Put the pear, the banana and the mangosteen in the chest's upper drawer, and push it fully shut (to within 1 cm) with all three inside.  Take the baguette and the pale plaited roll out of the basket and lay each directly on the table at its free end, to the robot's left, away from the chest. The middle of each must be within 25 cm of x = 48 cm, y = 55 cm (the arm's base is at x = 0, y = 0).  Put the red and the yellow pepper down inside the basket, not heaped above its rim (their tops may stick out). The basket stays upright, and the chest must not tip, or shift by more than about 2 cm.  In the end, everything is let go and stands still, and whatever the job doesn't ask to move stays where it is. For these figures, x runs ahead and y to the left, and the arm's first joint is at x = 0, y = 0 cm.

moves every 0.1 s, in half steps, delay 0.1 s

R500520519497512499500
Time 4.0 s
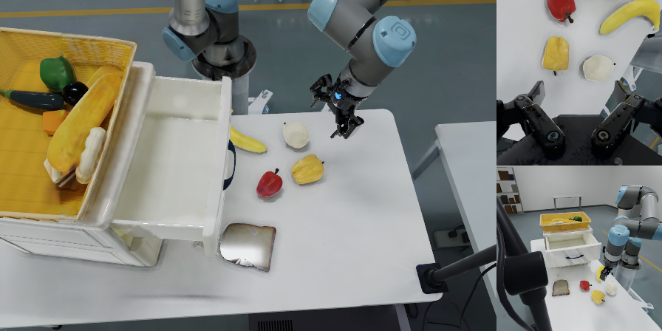C562 R546689385478597509552520417088

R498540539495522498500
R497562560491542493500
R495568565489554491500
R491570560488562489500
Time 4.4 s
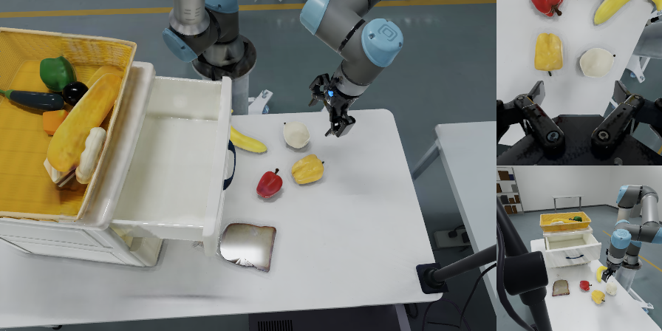C562 R546697392482598509537516408088

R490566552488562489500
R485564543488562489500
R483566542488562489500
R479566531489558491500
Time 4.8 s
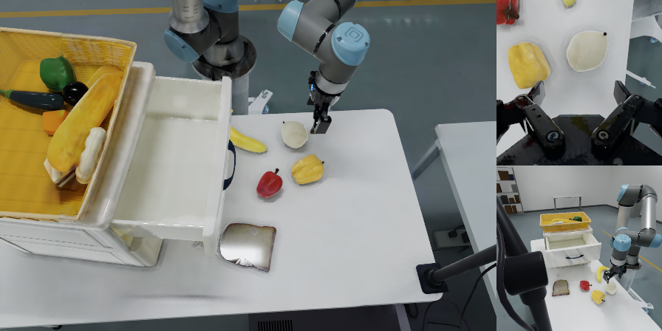C562 R543710402491599507499507400088

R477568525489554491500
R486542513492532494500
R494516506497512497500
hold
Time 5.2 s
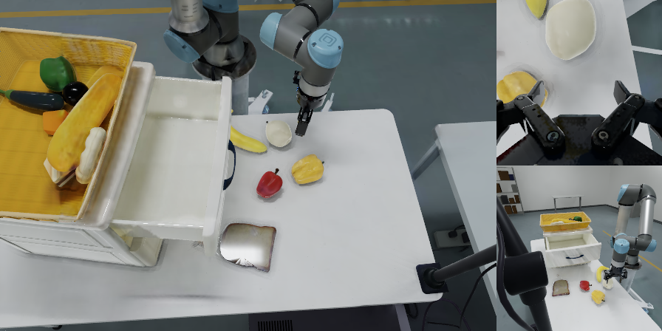C562 R540720406497600503471502404088

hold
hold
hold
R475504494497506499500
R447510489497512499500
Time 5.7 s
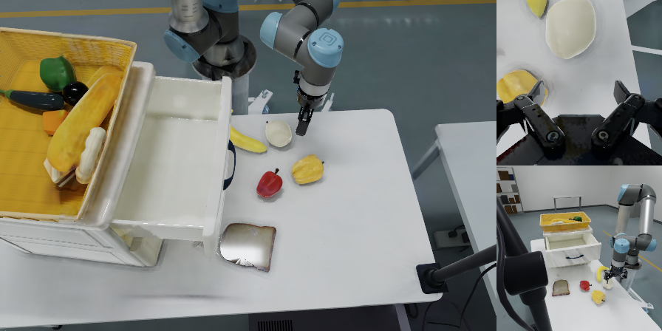C562 R539720406497600503471502404088

R427516496497518497500
R427518508497520497500
R442524516497518497500
R458528514497512499500
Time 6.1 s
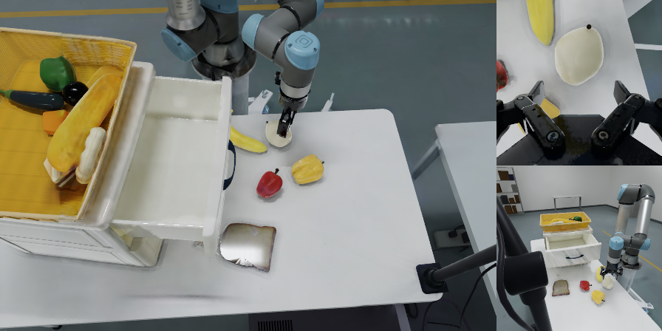C562 R528723406499600501461501408088

R481540507
R492548503
R500552500
R498546501
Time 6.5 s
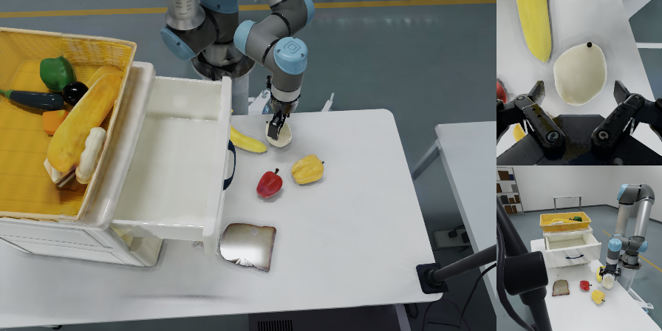C562 R524730407500600500458500409088

R498540501
R500534500
R500526500
R498520501
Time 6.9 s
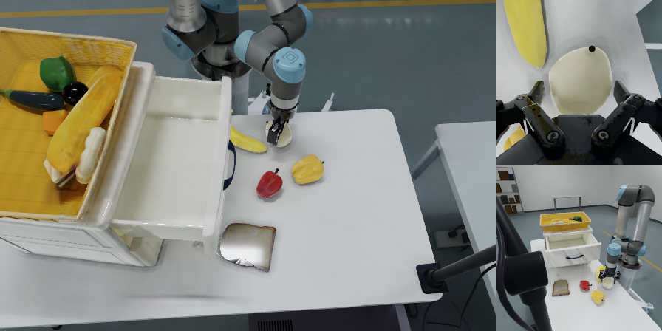C562 R524736407500600500458500409088

R498510501500500500460
R498506501500500500460
R500502500500500500460
R500502500500500500460
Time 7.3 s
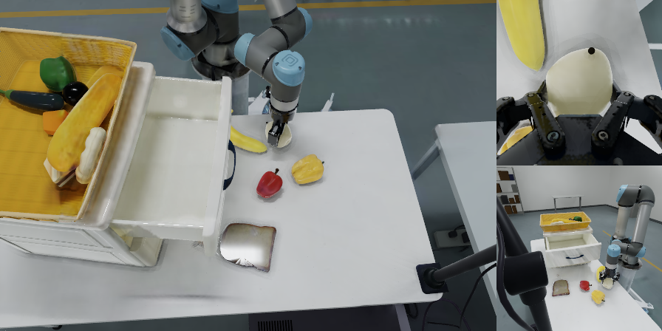C562 R524739407500600500458500409073

R499502503500500500460
R499502503500500500460
R499490503
R499478503
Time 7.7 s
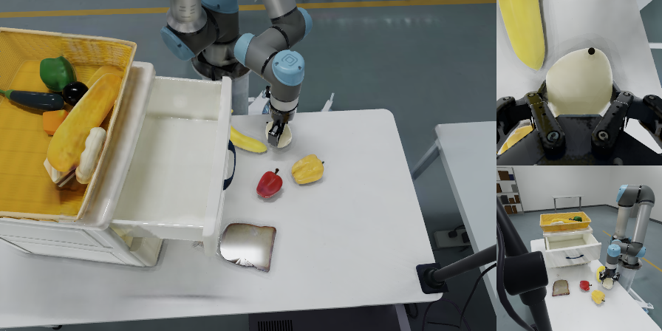C562 R524739407500600500458500409073

R498454501
R502438499
R501426497500502500490
R499426496500504500490
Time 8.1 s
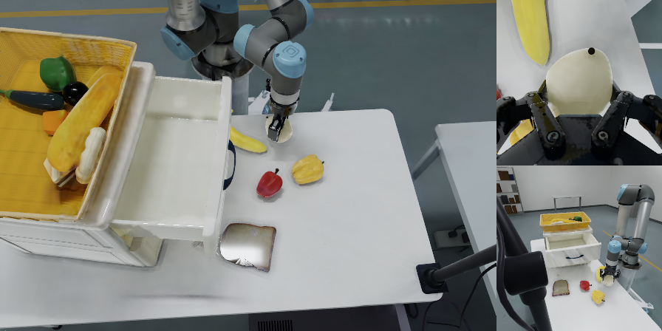C562 R524732408500600500458500409073

R499452496
R499478498
hold
hold
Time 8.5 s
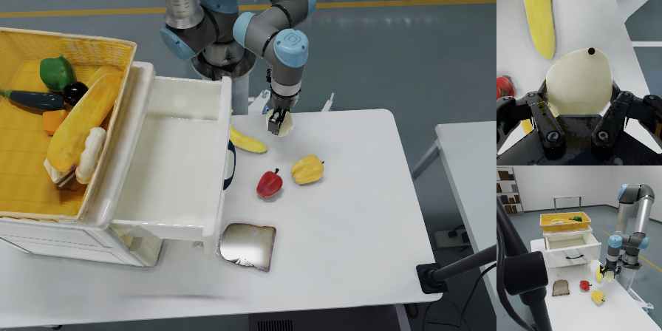C562 R524723407500600500456500410073

R497460492500504500490
R495422487
R491380474499508498490
R484372467500510500490
R477364453500514500490
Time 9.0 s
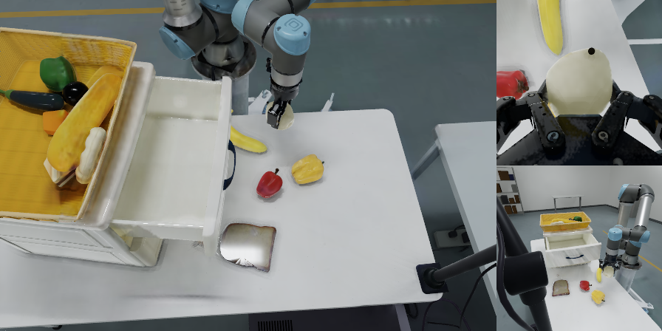C562 R522708404500600500453500412073

R471368447500514500490
R463376436499514498490
R458382432500514500490
R448390423500514500490
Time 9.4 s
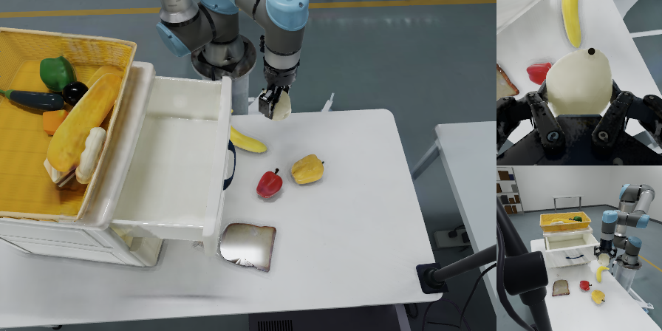C562 R517684394500600500446500416073

R442396418500516500490
R434408413500518500490
R431416410500518500490
R421428405500518500490
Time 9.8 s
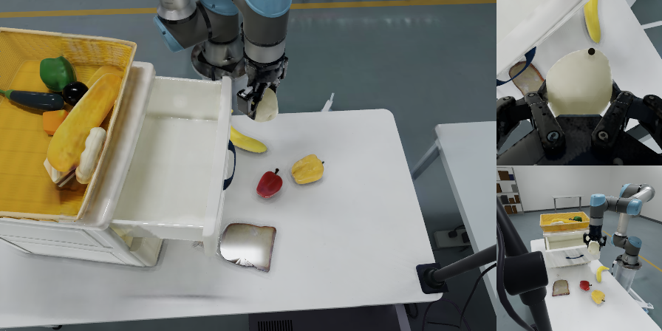C562 R506665379500600500437500422073

R416436402500516500490
R409454400500516500490
R405466397500516500490
R400488399500516500490
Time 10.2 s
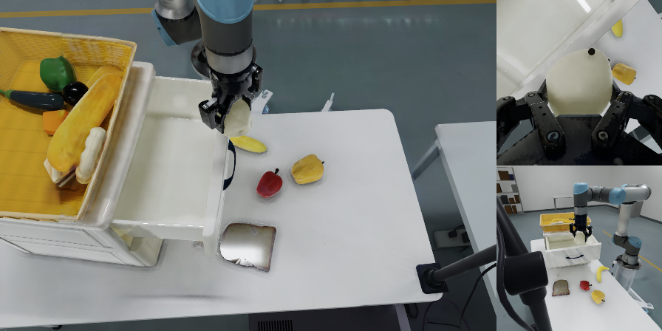C562 R491654361500600500429500430073

R398502400501514502490
R399532408501512502490
R402550411500512500490
R416580427500510500490
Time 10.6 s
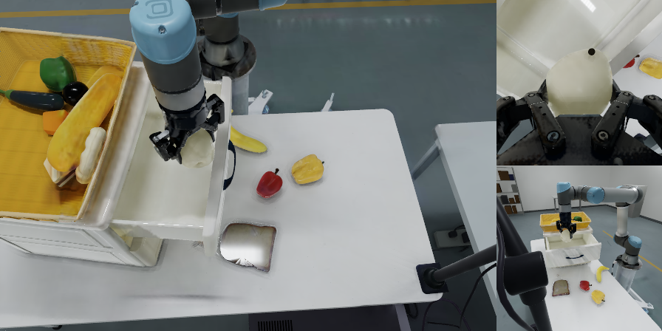C562 R472656343500600500423500436073

R431596441500510500490
R456608464500508500490
R471608476500508500490
R489602491
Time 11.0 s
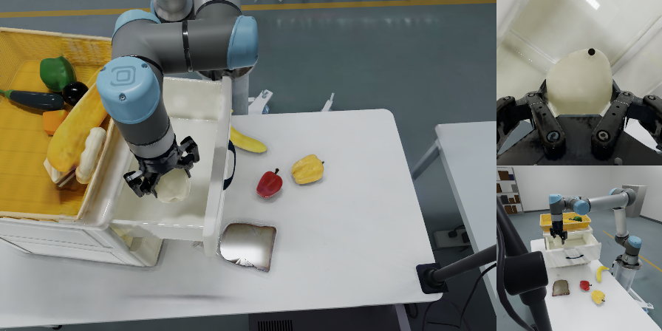C562 R461673333500600500419500441073

R494594496
R498582501
R500572500
R498558501
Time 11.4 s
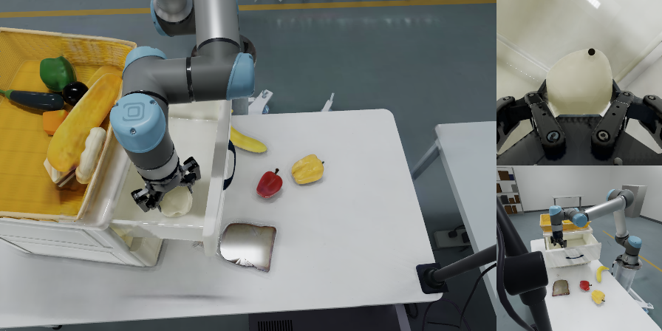C562 R460689332500600500418500442073

R500550500
R500536500
R500528500
R500514500500500500514
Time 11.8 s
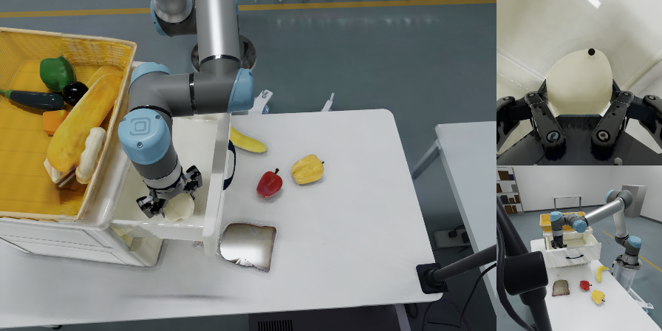C562 R460698332500600500418500442073

R500508500500500500513
R500504500500500500513
R500502500500500500508
hold
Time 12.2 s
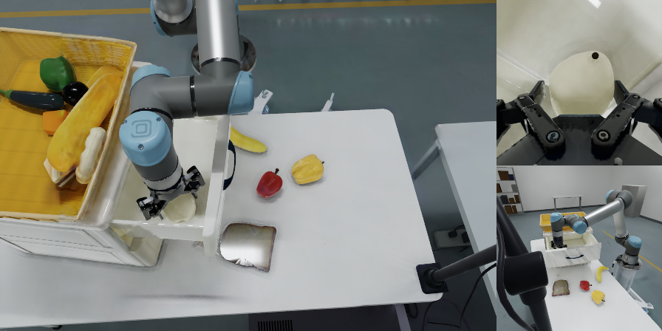C562 R460699332500600500418500442086

hold
hold
R500474500
R500448500
R500414500
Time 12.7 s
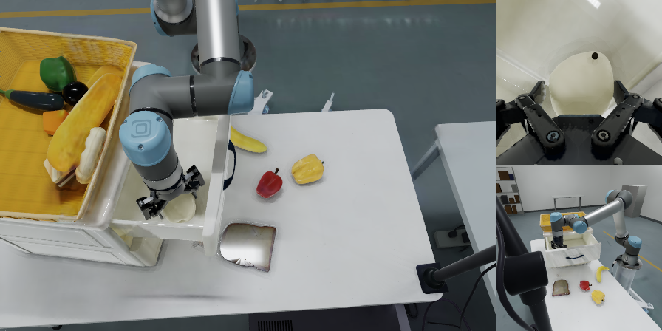C562 R460697332500600500418500442086

R500400500
R508390504499506498500
R515390507501510497500
R523380517501520496500
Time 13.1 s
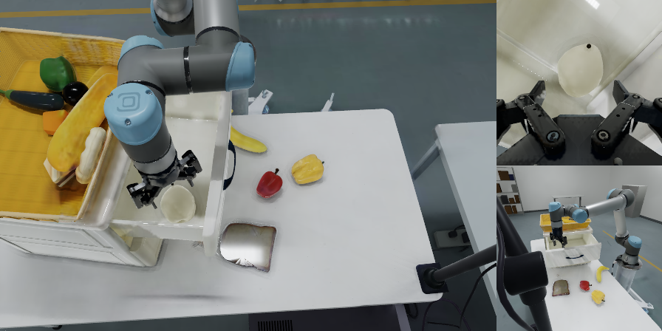C562 R460680332500600500417500444086

R527370524501524496500
R515364537500532494500
R504364541501534491500
R472372548501540489500
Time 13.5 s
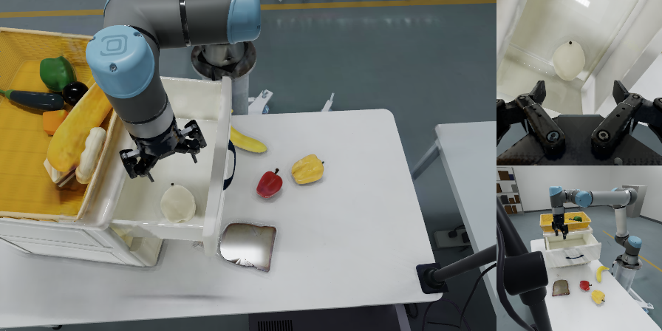C562 R464657337503600501409504458086

R452380552501542489500
R420404557501544491500
R404420559501544491500
R384452555501542491500
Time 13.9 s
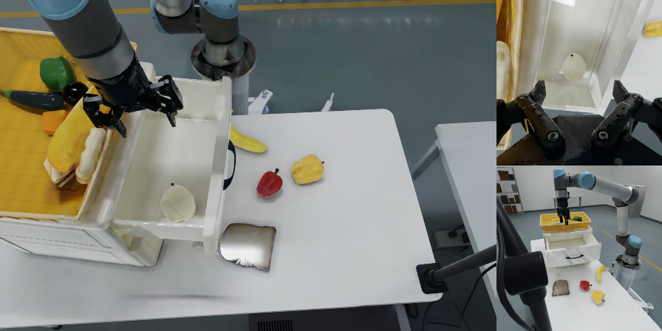C562 R454637347510600500402510484086

R377470553501540491500
R388496543502532493500
R402508536502524493500
R445510519501512496500
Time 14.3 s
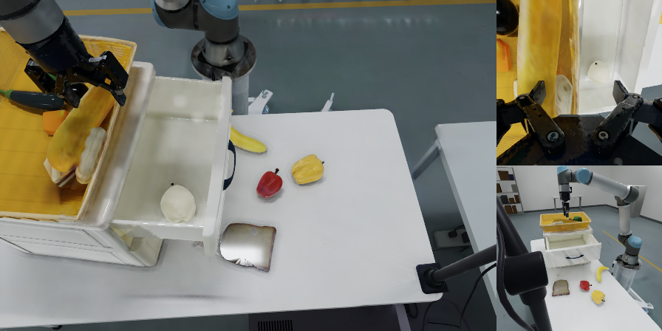C562 R433633355515599499401515507086

R475504508
hold
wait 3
R483514506500504500500
R465530510500510500500
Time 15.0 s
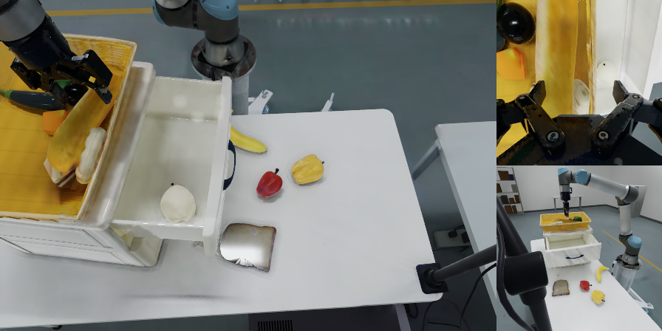C562 R427634357516599498402516511086

R462544513499512498500
R475544508499510498500
R493544504
R503544501
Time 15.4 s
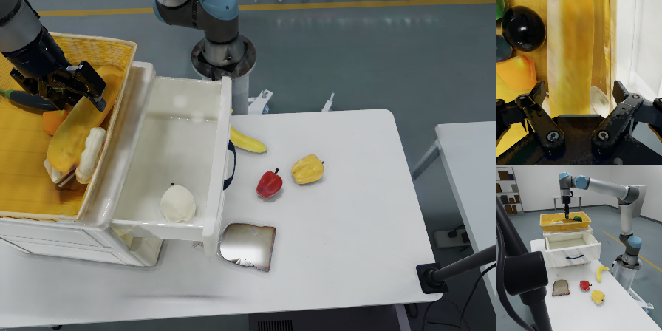C562 R422642359517599497403517517086

R506538500
R506534500
R504522501
R504518501
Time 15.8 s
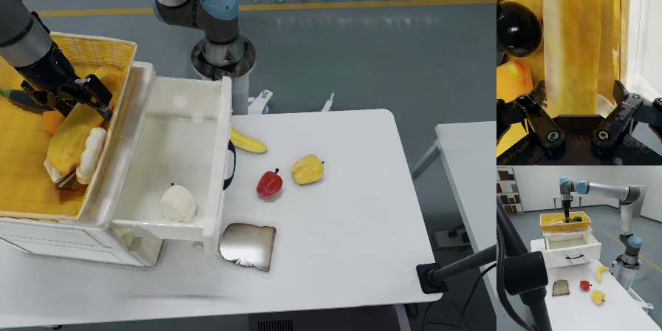C562 R423648359517599497403517517086

R504510501500500500460
R502506499500500500460
R503504501500500500460
R502506499500500500460
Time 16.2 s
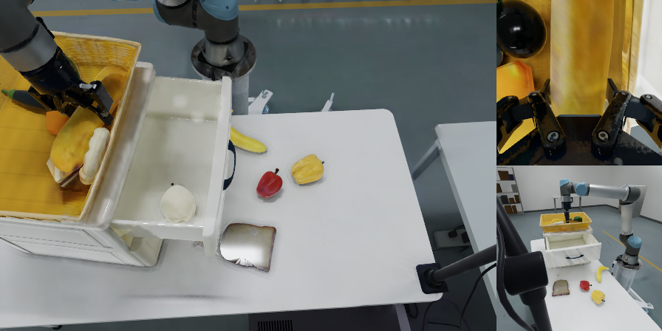C562 R423651359517599497403517517065

R502508499500500500460
R504510501502500499460
R504508501502500499460
R504506501
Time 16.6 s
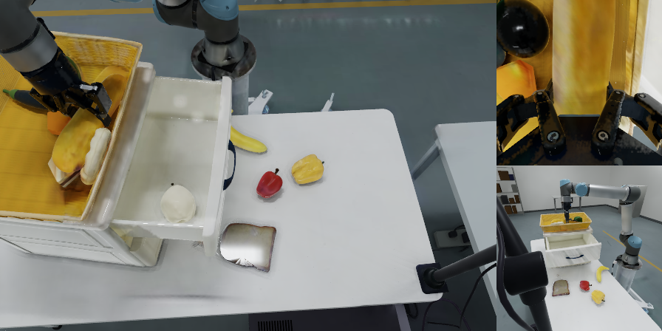C562 R423651359516599496403517517060

R504490501
R504474501
R504452499
R502442499
R513436500500502500490
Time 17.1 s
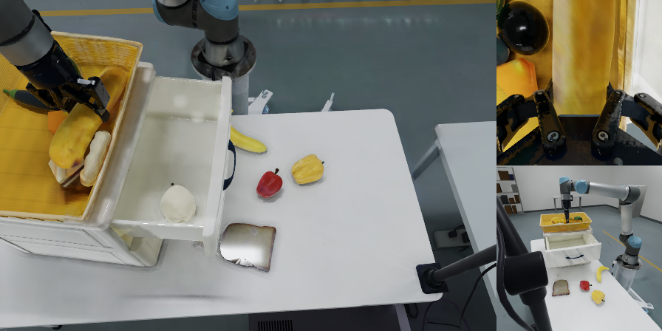C562 R424646359517599497403517517060

R522436501500504500490
R519460500
R508482499
hold
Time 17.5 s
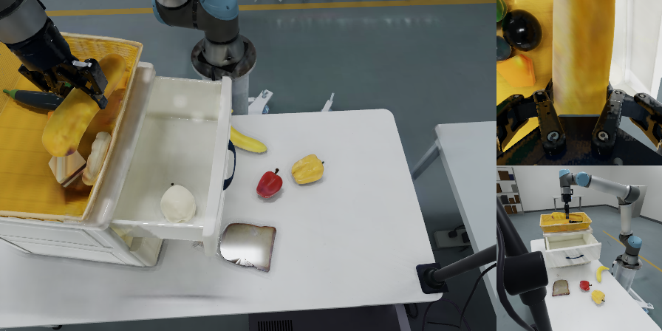C562 R426637359517599497403517519060

hold
R531480498501502497490
R562460496501504497490
R604460489502506499490
R623476487502508499490
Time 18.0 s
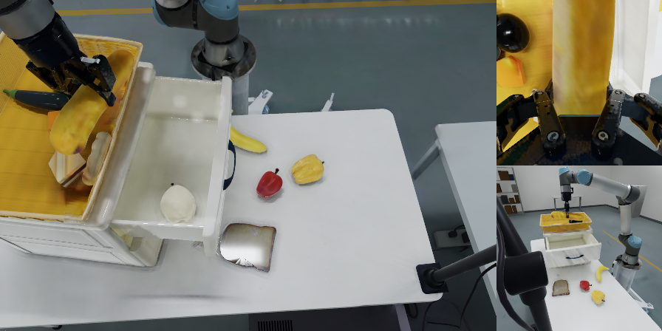C562 R434633358518598498404518521060

R640502482502510499490
R641516479502510499490
R639532473502510499490
R636540472502512499490
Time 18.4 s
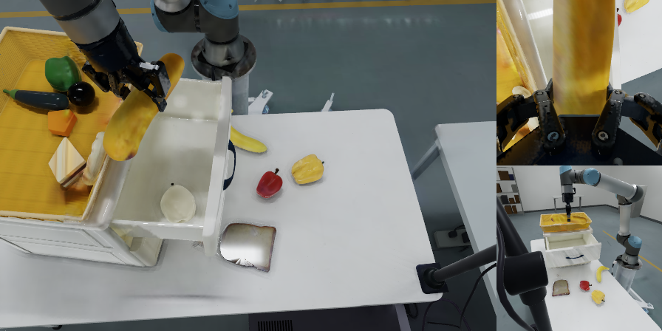C562 R458633354518598498405518526060

R631552470502514499490
R631556468504514499490
R624564466504514499490
R623572464504514499490
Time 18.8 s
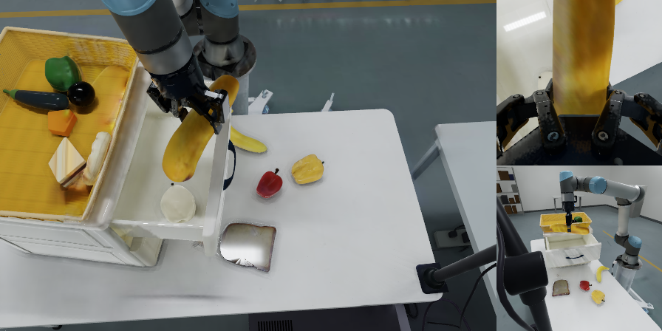C562 R483643348518598498408518535060

R617580464504514499490
R614586463504516499490
R608592463504516499490
R606596464504516499490
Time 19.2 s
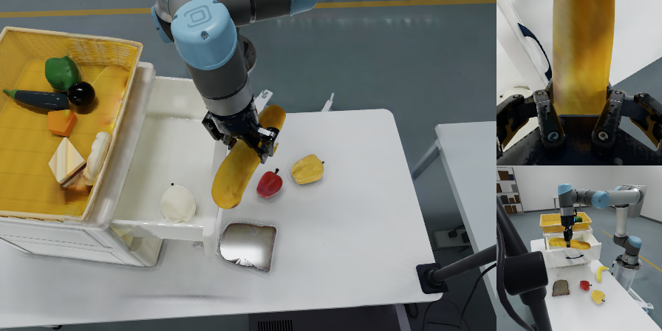C562 R502655342519598498411518542060

R598602464504514499490
R594608466504514499490
R588614467504514499490
R584618469504514499490
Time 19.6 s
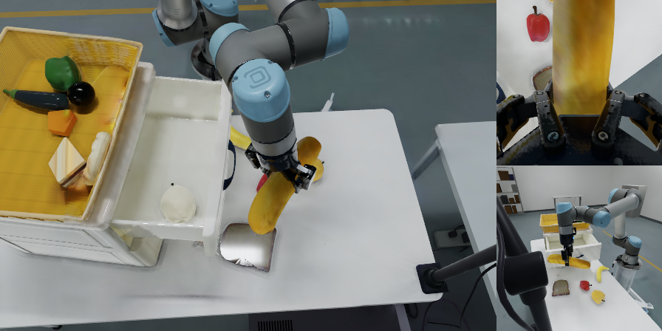C562 R522676335520598499416518552060

R575622472504512499490
R569626474504512499490
R562624478502510499490
R557624482502510499490
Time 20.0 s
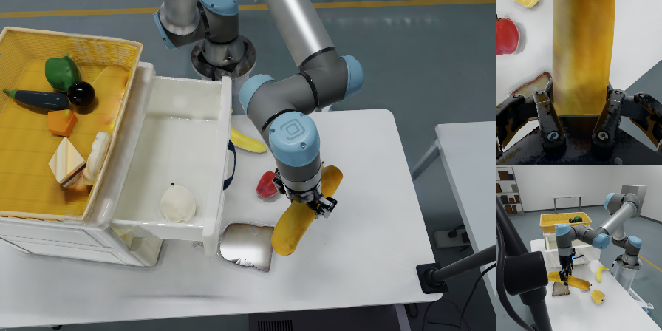C562 R536698330520598499421517559060

R546614486502508499490
R538610489502506499490
R532598493502506499490
R526592495
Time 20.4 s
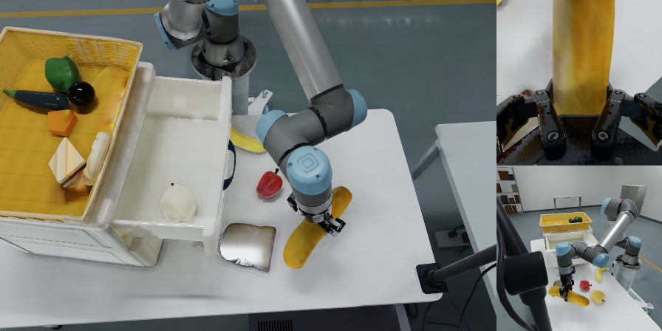C562 R544719327521598499424517563060

R520580497502504499490
R516572499
R513558500
R511550501
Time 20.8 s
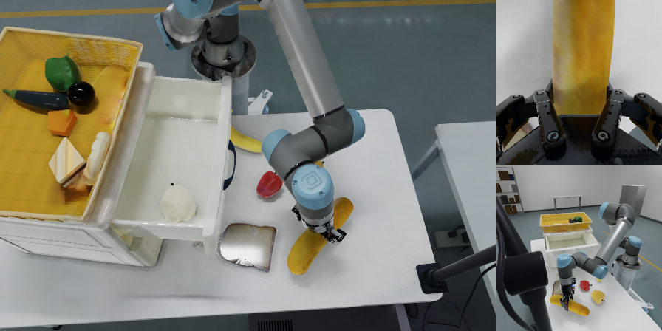C562 R548733327521598499426517565060

R509536501
R506528500
R502514499500502500522
R500508500500502500522
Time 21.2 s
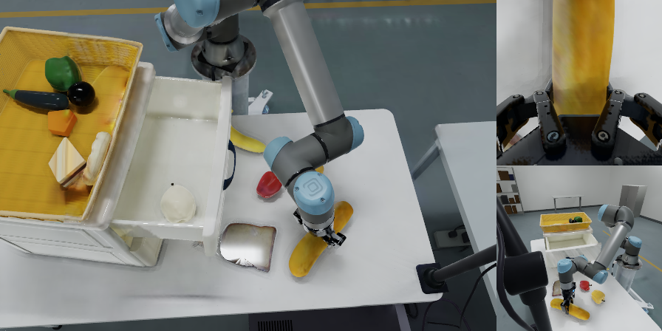C562 R550739327521598499426517565060

R500502500500500500522
R500500500500500500515
hold
hold
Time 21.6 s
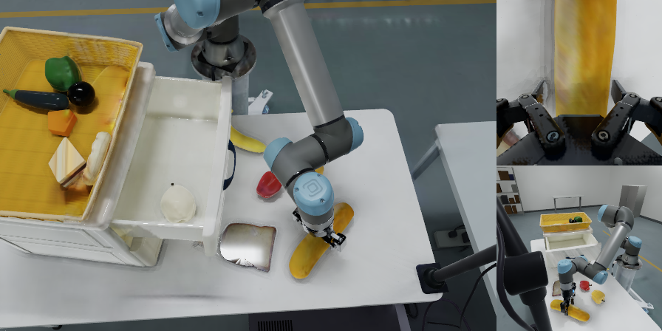C562 R550739326521598499426517565082

hold
hold
R492468501
R485436501
R479418507500496500500
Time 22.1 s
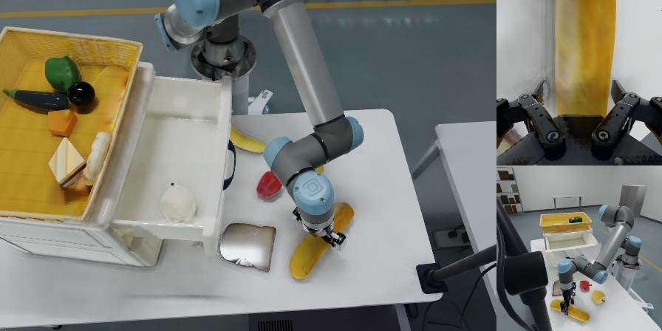C562 R549737327521598499426517565082

R481426511501492502500
R469442551504476505477
R457452585505462509477
R446464618508446510479
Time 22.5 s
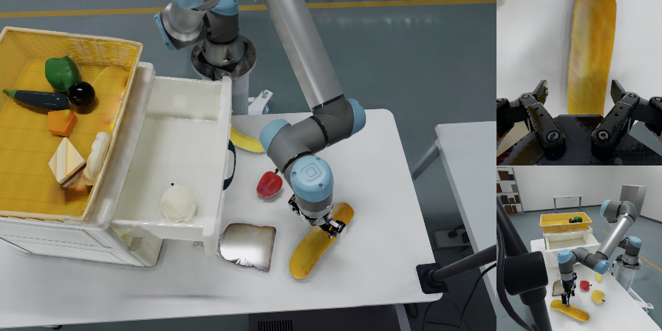C562 R544725332519598503420514558073

R443472623508438512494
R442482619509432514500
R445486610510430516500
R448492600512428515500
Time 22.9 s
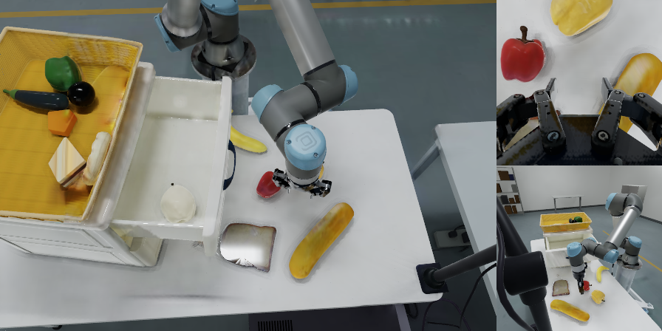C562 R534720354508599514403505523059

R448494594512428515500
R447500590511430513500
R446500588509430514500
R441504588509430514500
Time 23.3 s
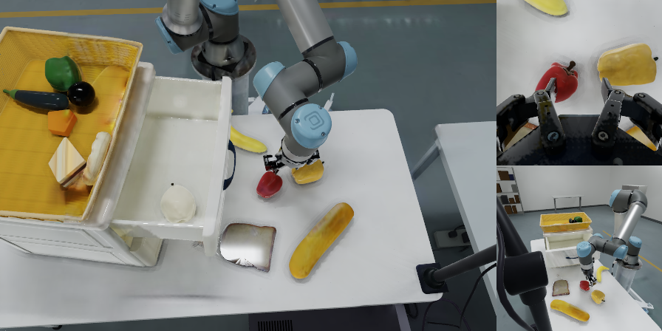C562 R524720372491597520403495478059

R440506589510428516500
R429514594512430515500
R424518598512430515500
R423524590508440512500
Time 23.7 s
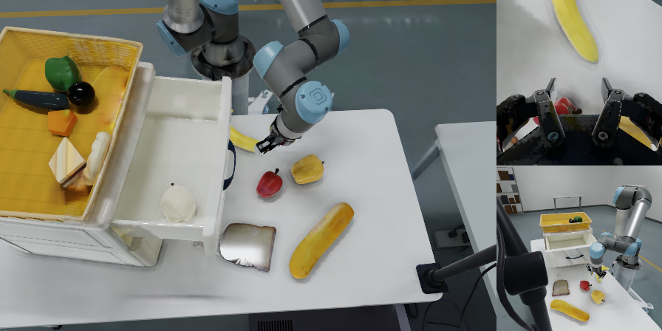C562 R512722389472594519423490437059

R429528577506450511500
R457518542504472505500
R482508517503488501500
hold
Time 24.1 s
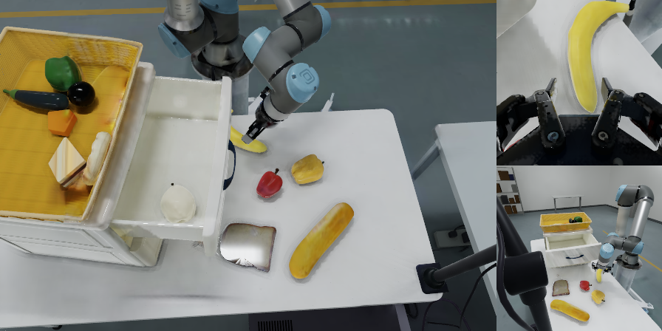C562 R501726401462592513444489418059

hold
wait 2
R484512514501492502500
R469524526502482506500
R461538528502478506500
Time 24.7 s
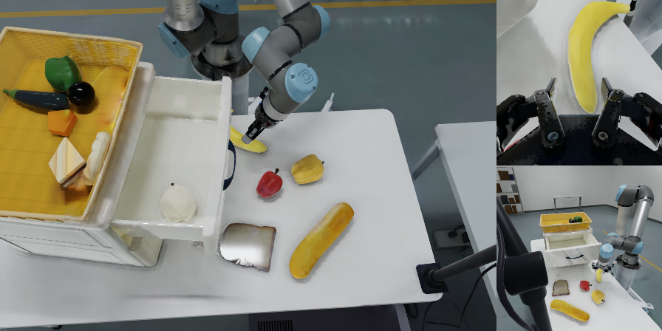C562 R501727401463592513445489417059

R466542518503482503500
R474544509503492501500
R477542506
R482536504
